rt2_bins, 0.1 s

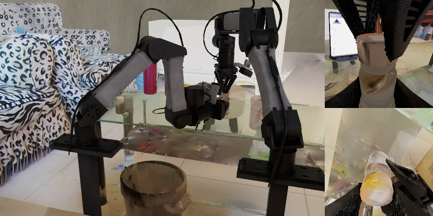R 403 -82 102, 1 0 -100, -93 -37 -1, 39. L 397 -80 45, 91 -41 -1, -41 -91 0, 42. Camera -756 -209 412, 90 29 -32, 31 -95 0

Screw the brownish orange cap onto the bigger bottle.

0 128 128 128 126 128 106 255 128 128 128 127 128 128 255
